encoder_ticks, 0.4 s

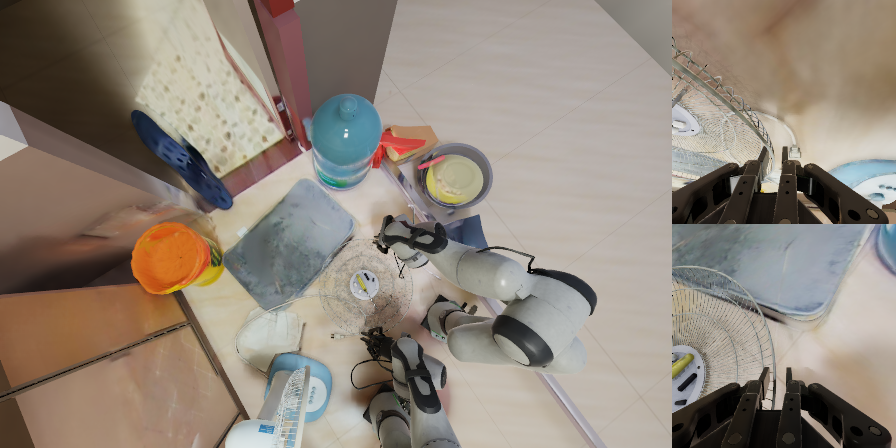R joints -47 12 30 -149 80 165 -113, 446 -339 63, 40 25 -88, 34 -93 -11, 24. L joints -61 -1 3 -168 82 138 12, 253 36 65, 60 26 -76, -50 86 -10, 20. Camera 528 -131 1191, 10 -14 -99, -81 -59 0
1519,2186,2393,356,2953,3920,759,24,1354,2031,2077,140,2984,3620,2187,20

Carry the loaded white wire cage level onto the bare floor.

1504,2171,2397,340,2983,3908,716,45,1356,2025,2079,142,2979,3624,2194,45
